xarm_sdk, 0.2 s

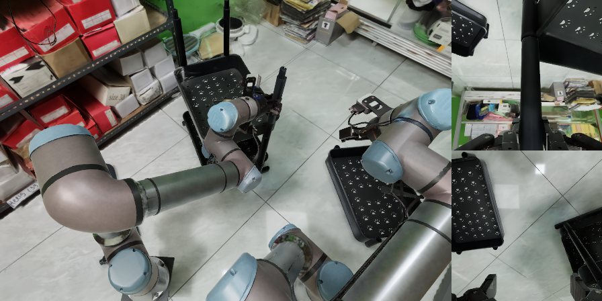R 375 -359 599, 45 1 -89, -2 100 0, 88. L 560 -124 569, 70 -58 -42, 64 77 0, 27. Camera -97 14 1209, 55 3 -83, 6 -100 0
right.set_servo_cartesian([375.2, -359.4, 599.0, 179.7, 26.6, -179.2])
right.set_gripper_position(850)
left.set_servo_cartesian([559.6, -124.4, 569.1, 180.0, 65.4, 140.1])
left.set_gripper_position(266)

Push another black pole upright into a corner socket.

left.set_servo_cartesian([558.6, -124.5, 561.6, 179.8, 64.9, 139.8])
left.set_gripper_position(2)
